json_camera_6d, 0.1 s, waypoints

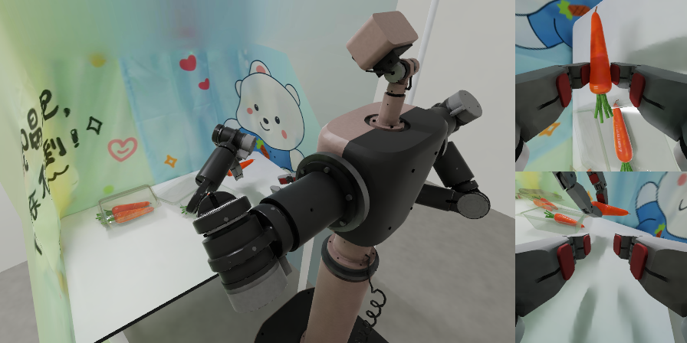R 80 56 1148, -76 0 65, 52 -59 62, 51. L -102 -7 1232, 4 25 97, 45 86 -24, 32. Camera 795, 0 -83 -56
{"right": {"position": [0.080, 0.056, 1.148], "rotation": [-0.381, -0.807, -0.452, 0.521, -0.591, 0.616], "gripper": 0.051}, "left": {"position": [-0.102, -0.007, 1.232], "rotation": [0.891, -0.446, 0.084, 0.452, 0.858, -0.242], "gripper": 0.032}}

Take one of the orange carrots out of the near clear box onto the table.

{"right": {"position": [0.080, 0.056, 1.148], "rotation": [-0.378, -0.809, -0.451, 0.522, -0.588, 0.618], "gripper": 0.049}, "left": {"position": [-0.089, -0.005, 1.266], "rotation": [0.909, -0.413, 0.048, 0.414, 0.887, -0.204], "gripper": 0.031}}
